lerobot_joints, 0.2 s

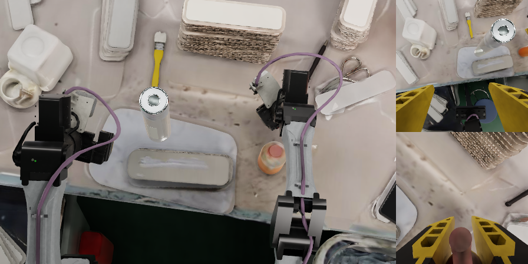R joints 10 131 112 -47 -11 -40, 527 -99 76, 36 27 -89, 77 -62 13, 29. L joints 14 77 97 -82 5 12, 277 281 297, 47 2 -88, 2 -100 -2, 94. Camera -16 -40 1476, 29 7 -95, 26 -96 1
{"right_j1.pos": 10.4, "right_j2.pos": 131.1, "right_j3.pos": 112.5, "right_j4.pos": -46.9, "right_j5.pos": -11.3, "right_j6.pos": -40.0, "right_grip.pos": 30, "left_j1.pos": 13.5, "left_j2.pos": 77.4, "left_j3.pos": 96.9, "left_j4.pos": -82.3, "left_j5.pos": 5.0, "left_j6.pos": 11.6, "left_grip.pos": 100}

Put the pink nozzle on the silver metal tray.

{"right_j1.pos": 3.0, "right_j2.pos": 127.3, "right_j3.pos": 101.9, "right_j4.pos": -27.1, "right_j5.pos": -31.2, "right_j6.pos": -34.5, "right_grip.pos": 0, "left_j1.pos": 13.5, "left_j2.pos": 77.4, "left_j3.pos": 96.9, "left_j4.pos": -82.3, "left_j5.pos": 5.0, "left_j6.pos": 11.6, "left_grip.pos": 100}
